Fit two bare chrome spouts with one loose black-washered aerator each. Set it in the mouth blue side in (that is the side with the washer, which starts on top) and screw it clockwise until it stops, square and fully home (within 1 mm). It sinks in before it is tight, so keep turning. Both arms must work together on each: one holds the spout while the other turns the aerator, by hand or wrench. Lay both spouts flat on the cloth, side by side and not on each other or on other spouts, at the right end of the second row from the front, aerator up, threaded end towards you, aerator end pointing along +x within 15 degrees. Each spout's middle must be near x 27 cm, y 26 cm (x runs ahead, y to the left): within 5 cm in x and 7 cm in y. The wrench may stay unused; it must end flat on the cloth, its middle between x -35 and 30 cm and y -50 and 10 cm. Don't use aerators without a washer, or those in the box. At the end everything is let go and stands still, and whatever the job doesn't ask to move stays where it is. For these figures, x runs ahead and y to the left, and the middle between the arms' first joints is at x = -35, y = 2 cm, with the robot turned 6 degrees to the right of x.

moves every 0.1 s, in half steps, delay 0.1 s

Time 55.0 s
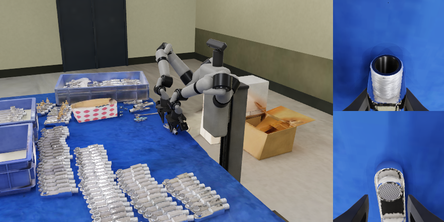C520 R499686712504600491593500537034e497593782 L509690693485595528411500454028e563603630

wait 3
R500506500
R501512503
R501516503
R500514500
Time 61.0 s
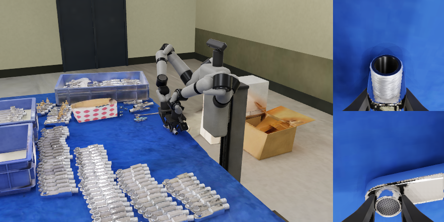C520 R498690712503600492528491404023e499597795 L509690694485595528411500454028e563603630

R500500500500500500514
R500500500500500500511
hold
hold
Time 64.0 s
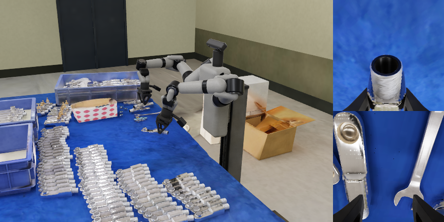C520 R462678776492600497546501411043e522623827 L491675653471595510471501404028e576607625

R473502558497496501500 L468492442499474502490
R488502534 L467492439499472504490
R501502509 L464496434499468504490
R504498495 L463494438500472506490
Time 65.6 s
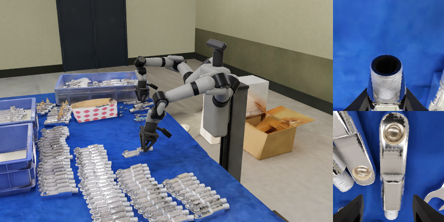C520 R457678785490599495548500412043e522624827 L473680613473596490536500407028e559603630

Re499490504 L481484481499492504490
Re499490504 L477476481499494508490
R491490497 L480482480498494506490
R487486495500500506500 L485490482499494504490
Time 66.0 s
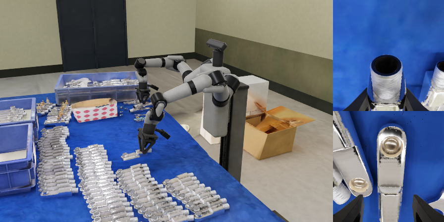C520 R459680786493600496548499413043e522624827 L472681609474596488540500408028e556602632

L487490483499494504490
L489488490501496504490
L492488493
L491486495
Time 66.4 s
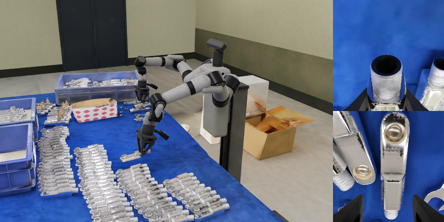C520 R457678785490599496549501413043e522623827 L471681608474596488542500409028e555602632

L494486494
L494486494
L494488494
L493490495
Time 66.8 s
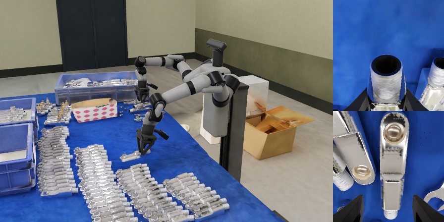C520 R457678785490599496549501413043e522623827 L471681607474596488543500410028e554602632

L496494499
hold
hold
hold
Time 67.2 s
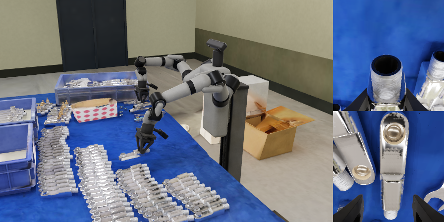C520 R457678785490599496549501413043e522623827 L470679607473595487543500410028e554602632

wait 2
R490516492495502507500 L502512490
R480534484493504514500 L503524480
R481542482490504516500 L505534481
R485538484490502516500 L505540491
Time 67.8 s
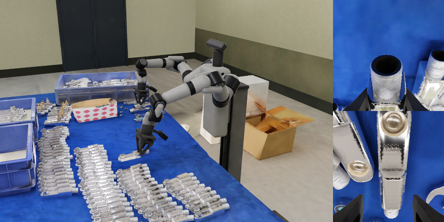C520 R454682783484598493547501412043e523625828 L470681605472595488543501410028e554603632

R485528488495500509500 L502536501
R488526491 L501532498
R489520494 L499524497
R492520497 L499522497e490498505
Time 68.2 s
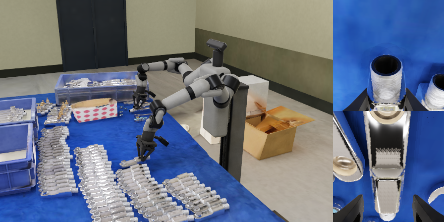C520 R450687780477597489547501412043e524627828 L470688605473595488544501410028e553606632

R496518501 L499514497e489494507
R497514501 L500508500
R499510502 L499506504
R501510503 L499506504
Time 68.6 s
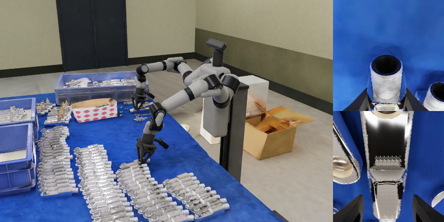C520 R449689779478597489547501412043e523626828 L470690604472595487544500410028e552606632

R501508504501502498473 L501506504498500499514
R501508503501502498473 L501506504498500499509
R501506503501502498485 L502504505501500498507
R501506503501500498490 L502504505
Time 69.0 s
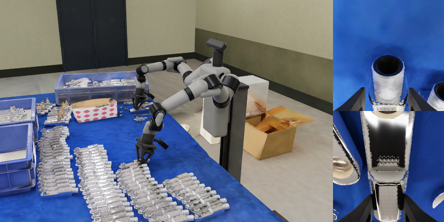C520 R449689779478597489547501412027e523625827 L470691604472595486544500410037e552606632

R503506503501500498490 L503504503
R503506503501500498490 L503504503
R504506501 L503480503
R503506503 L502460501
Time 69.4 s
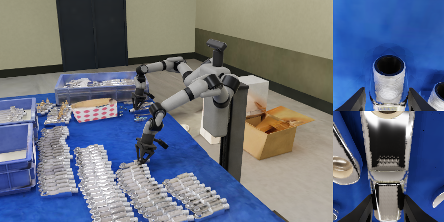C520 R449689779478597489547501412027e523625827 L470690604472595486544500410037e552606633

R504506501 L500458500
R504506501 L503464499
R504506501 L510474502
R504506501 L510478502
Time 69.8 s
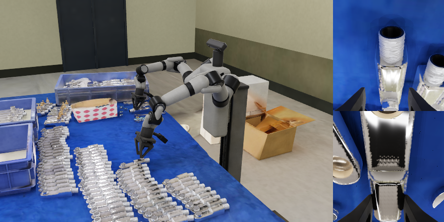C520 R449689779478597489547501412027e522625827 L469683605471595486544500410037e553602633

R504504501 L508480501
R504506501 L506484500
R503506503 L508488501
R504506501 L511490500
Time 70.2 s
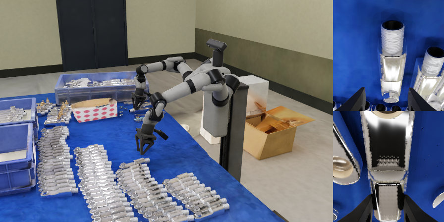C520 R449689779478597489547501412027e522625827 L470679605471595486544500410037e554600633

R504506501 L509488499
R504506501 L508488501
R504506501 L506494500
R504506501 L507500498
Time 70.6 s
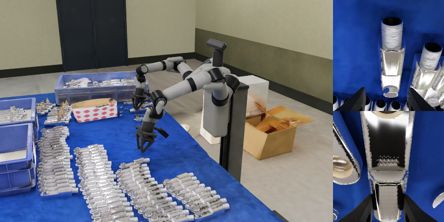C520 R449689779478597489547501412027e522625827 L470676605471595486544500410037e555599633

R504506501 L507504498
R504506501 L507504498
R504506501 L507504498
R504506501 L507504498
R504506501 L504504499
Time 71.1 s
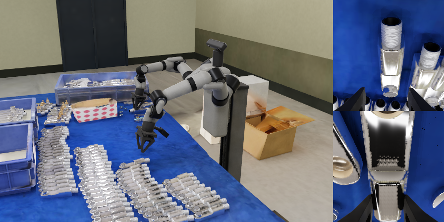C520 R449689779478597489547501412027e523625827 L470676605472595486544500410037e555598633

R504506501
R504504501
R504506501
R504506501
R504482499500498500490 L504490512514492503500
R507460498500494500490 L506478524526484503500
R514442484500482500490 L506468525532478505500
R512430468499470504490 L501462522530478506500
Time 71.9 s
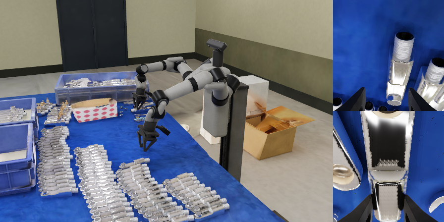C520 R452688780481598489549500413027e523625827 L473675609472596497550512414037e557598632

R519440447500464506490 L502464518528480506500
R528462440501468504490 L503468516524482504500
R533478444499472502490 L500474513519484505500
R528478446501474504490 L500476513519486505500
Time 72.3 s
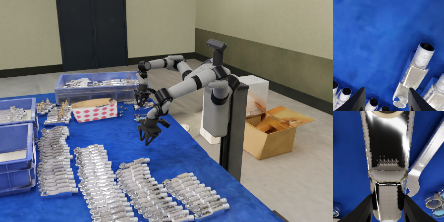C520 R458681770484597484566498425027e522622827 L473670613469594511561529426037e559596632

R528478440501472504490 L502478518520486503500
R531478432501470504490 L504480518520486503500
R532478435501470504490 L502476518520486503500e520498492
R532480435500470506490 L502474518522486504500e522498493
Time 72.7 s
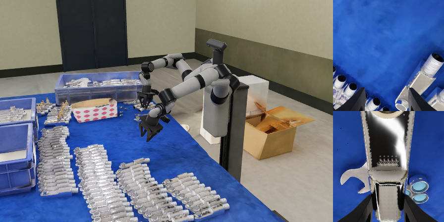C520 R465680759488598482579498438027e519618825 L474666617466592521567540438037e561594631

R532480435500470506490 L502476518522486504500
R534482436501470504490 L504478518522486504500
R535482434501470504490 L501476520521484506500
R536484436499470504490e477472470 L500476517519484505500
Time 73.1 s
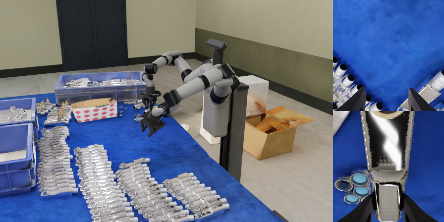C520 R472679747490597479589499454027e515612821 L475662621462586533572550452037e565594630

R538488435499470502490e475480468 L499474515519484505500
R542500436500470500490 L499472515522484504500
R544508442501472496490 L501476515520484503500
R543504439500470500490 L501478515520484503500
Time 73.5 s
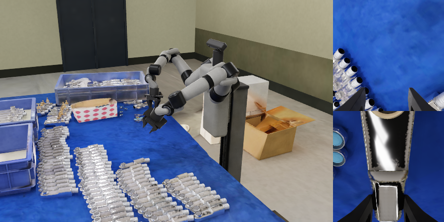C520 R480678735493597477596500473027e510607815 L476658624456580542575558468037e569592630

R542504436499470502490 L500476517521484506500
R543508441502470501490e471484451 L500476513519484505500
R544510442503470499490e470488447 L499482515520484503500
R541510438500470500490 L498482516522484504500e527502495
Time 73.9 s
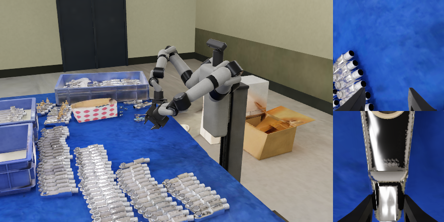C520 R488680723498597477600501492027e504602805 L478654628450572549577563485037e573590629

R538510441500472500490 L501484515519484505500e530504494
R536506441499470502490 L502486513519484505500
R538506437499470502490 L498484516522484504500
R539506440499470502490 L496482516521484506500
